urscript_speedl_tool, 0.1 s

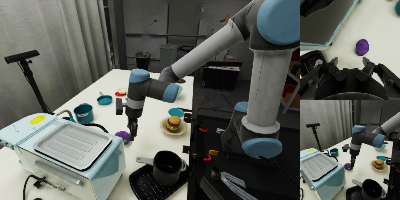R -90 498 537, -18 98 -5, -21 1 98, 85. Camera 608, 0 51 86, 100 0 0

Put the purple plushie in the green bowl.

speedl(in_tool([0.018, 0.034, 0.019, 0.00, 0.03, 0.05]), a=5)
rq_move(0)
